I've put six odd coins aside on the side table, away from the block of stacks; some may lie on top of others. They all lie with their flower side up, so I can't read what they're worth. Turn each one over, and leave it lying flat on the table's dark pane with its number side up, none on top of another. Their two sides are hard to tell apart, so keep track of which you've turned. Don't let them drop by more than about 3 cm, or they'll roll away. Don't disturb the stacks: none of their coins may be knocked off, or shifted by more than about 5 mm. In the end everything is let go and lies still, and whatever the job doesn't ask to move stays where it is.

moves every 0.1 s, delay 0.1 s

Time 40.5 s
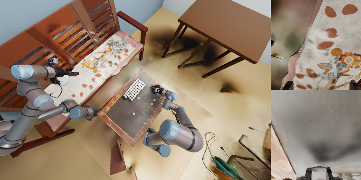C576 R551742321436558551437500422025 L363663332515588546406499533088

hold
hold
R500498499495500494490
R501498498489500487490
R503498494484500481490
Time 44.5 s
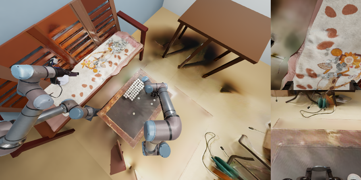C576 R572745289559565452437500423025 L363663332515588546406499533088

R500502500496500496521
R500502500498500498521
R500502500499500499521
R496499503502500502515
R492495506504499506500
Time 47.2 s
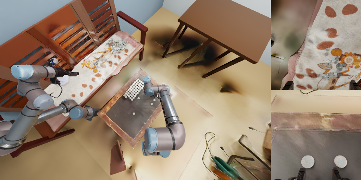C576 R562743291543583465437500422045 L363663332515588546406499533088

R476500497509500511500
R476500497509500511500
R476500497508500510500
R476500497508500509500
R475501497507500509500
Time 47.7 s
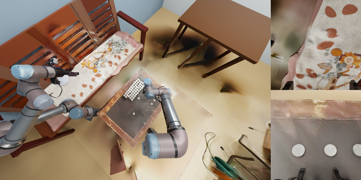C576 R555743290533591473437500422045 L363663332515588546406499533088

R475501496507500509500
R474501496507500509500
R474501496508500509500
R477501497507500508500
R477500497507500508500
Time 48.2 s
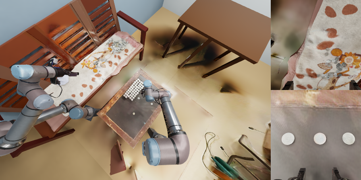C576 R548743289524595480437500423045 L363663332515588546406499533088

R477500497507500508500
R476500496507499508500
R475501496507499509500
R474501496507499509500
R476501496506500508500
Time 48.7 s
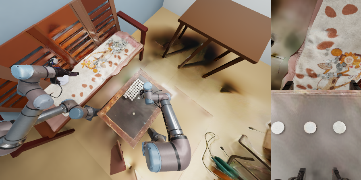C576 R541743288516598487437500422045 L363663332515588546406499533088

R476501496507500508500
R476500496507500508500
R475500496507500509500
R474500496507500509500
R474500496507500509500
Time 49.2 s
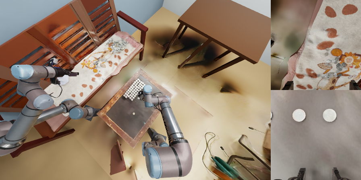C576 R534743287507600494437500422045 L363663332515588546406499533088

R477501497506500508500
R477500497507500508500
R477500497507500509500
R476499496508500509500
R476499496508500509500
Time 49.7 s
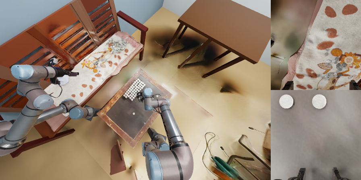C576 R527743286498600501437500422045 L363663332515588546406499533088

R477498496508500509500
R481499497506500507500
R483498498506500508500
R484498498506500507500
R485498498506500508500
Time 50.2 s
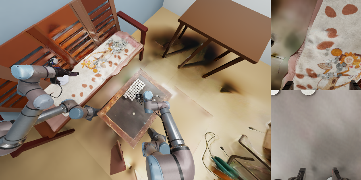C576 R520743285489599509437500422045 L363663332515588546406499533088

R486498498506500507500
R487498498506500507500
R488498498505500507500
R489498499505500506500
R491499499504500505500
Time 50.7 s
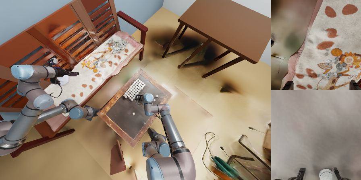C576 R516742284482597515437500422045 L363663332515588546406499533088

R492498499504500505500
R493498499504500505500
R493497499504500505500
R494497500504500505500
R494497500504500505500
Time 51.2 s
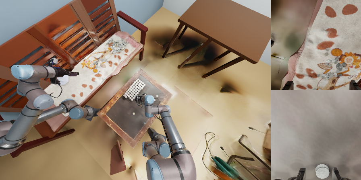C576 R514742284477595519437500422045 L363663332515588546406499533088

R495497500503500504500
R495498500503500504500
R496498500503500504500
R496495500504500505500
R496492500504500505500
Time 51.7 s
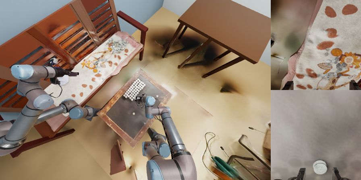C576 R512741284472593522437500422045 L363663332515588546406499533088

R497492500504500504500
R498494500503500503500
R499496500
R499498500
hold
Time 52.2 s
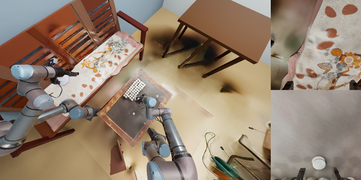C576 R512739284469592525437500422045 L363663332515588546406499533088

hold
hold
hold
R499503501504500505500
R497505502507500510500
R497506502509500511500
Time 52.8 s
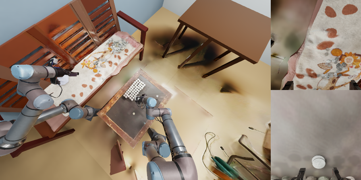C576 R511739284467591527437500422045 L363663332515588546406499533088

R496507502510500513500
R496508503510500513500
R496507503510500512500
R496507503509500512500
R497507502509500511500
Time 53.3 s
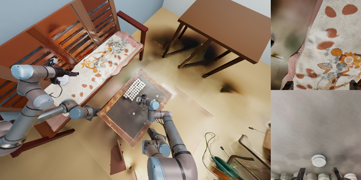C576 R510741285456582536437500422045 L363663332515588546406499533088

R497506502508500510500
R498506501508500510500
R498505501507500509500
R498505501507500508500
R498505501506500507500
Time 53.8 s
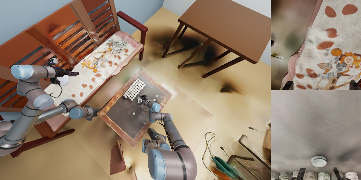C576 R509742285447574542437500422045 L363663332515588546406499533088

R498504501507500508500
R498504501508500510500
R499504501507500510500
R499503501507500510500
R499503500507500509500
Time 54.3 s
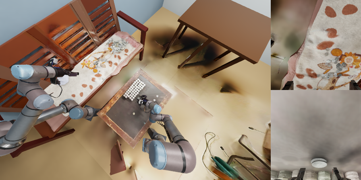C576 R509743286441565548437500422045 L363663332515588546406499533088

R499503500505500507500
R500504500504500506500
R500504500503500504500
R500504500
R500504500
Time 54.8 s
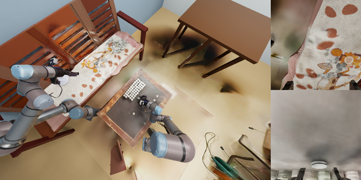C576 R508744286436558551437500422045 L363663332515588546406499533088

R500503500
R500503500
R500503500
R500502500
R500502500
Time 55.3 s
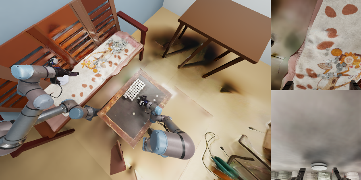C576 R508745286436557552437500422045 L363663332515588546406499533088

hold
hold
hold
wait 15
R500500500500500500469
R500500500500500500469
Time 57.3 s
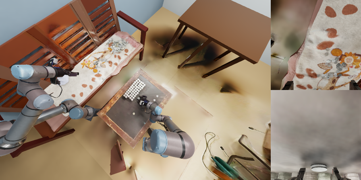C576 R508745286436557552437500422045 L363663332515588546406499533088

R500500500500500500469
hold
R500500500500500500479
R500500500500500500490
R500494500500500500490
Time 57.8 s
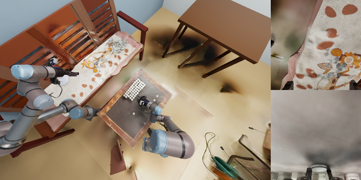C576 R508745286436557552437500422024 L363663332515588546406499533088

R500488500500500500490
R500485500
R500487500
R500491500
R500495500
R500497500
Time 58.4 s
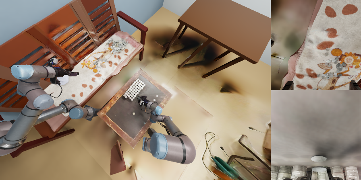C576 R508742286436557552437500422024 L363663332515588546406499533088

hold
hold
hold
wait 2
R501501499494500493490
R502500498489500486490
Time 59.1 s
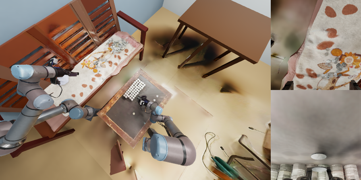C576 R508741286436557551437500422024 L363663332515588546406499533088

R506499494484500480490
R509498491481500476490
R513497487480500476490
R516497483480500476490
R515497484483500480490
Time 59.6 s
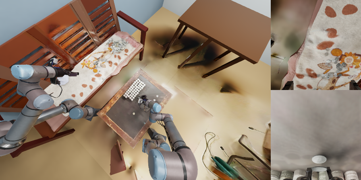C576 R510741285449576541437500422024 L363663332515588546406499533088

R517498483485500481490
R517499483486500482490
R518500482486499483490
R515500486489499486490
R515500485489499487490
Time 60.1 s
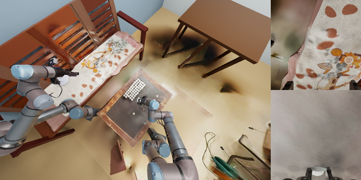C576 R516741280466590528437500423024 L363663332515588546406499533088

R516500485489500487490
R517500484489500487490
R517500485490500487490
R517500484489500487490
R518501484489500487490
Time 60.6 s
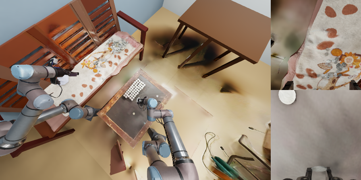C576 R520741275479596517437500422024 L363663332515588546406499533088

R518501483489500486490
R518501484489500487490
R519501483489500486490
R519502483489500486490
R519502483489500486490
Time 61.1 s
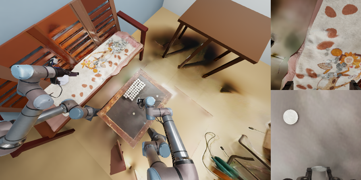C576 R526742271493600506437500422024 L363663332515588546406499533088

R518502483489500487490
R518502483489500486490
R519502483488500486490
R519502483488500485490
R517501484489500487490
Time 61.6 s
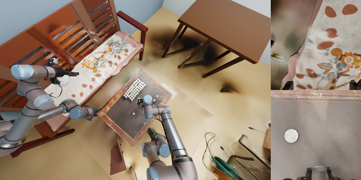C576 R532742266507600494437500422024 L363663332515588546406499533088

R518501484488500486490
R518501484488500485490
R519502484487500484490
R515501487489500487490
R514502487488500486490
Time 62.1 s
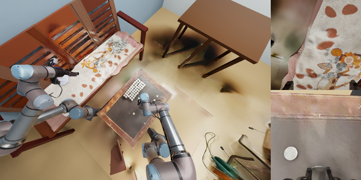C576 R537743261522596482437500422024 L363663332515588546406499533088

R513502488488500485490
R513503488487500484490
R510502490490500488490
R510503491488500486490
R510503491487500484490
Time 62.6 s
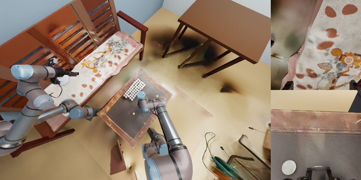C576 R541743257536589471437500422024 L363663332515588546406499533088

R509503492488500485490
R507504494485500481490
R506504495483500479490
R504504496483500479490
R503503497484500480490
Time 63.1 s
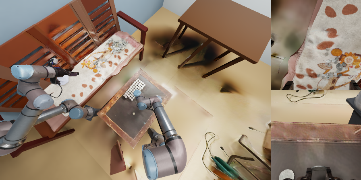C576 R544744255550576459437500422024 L363663332515588546406499533088

R502502498487500484490
R501501499491500488490
R501501500494500492522
R500500500497500496522
R500500500498500498522
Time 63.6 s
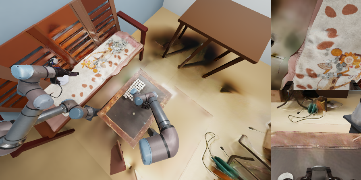C576 R544745255561562450437500422024 L363663332515588546406499533088

R500500500499500499522
R496497503502500502515
R492494506504500505500
R488491509507500508500
R486489511508500510500
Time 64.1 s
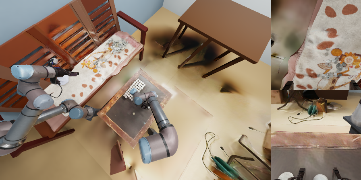C576 R544745255561562450437500422046 L363663332515588546406499533088

R489491509507500508500
R492493506505500506500
R496496503503500504500
R498498501
hold
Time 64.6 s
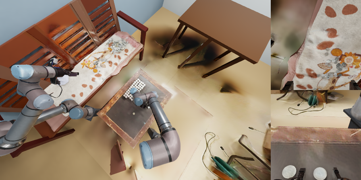C576 R541742258556569454437500422045 L363663332515588546406499533088

hold
hold
hold
hold
hold
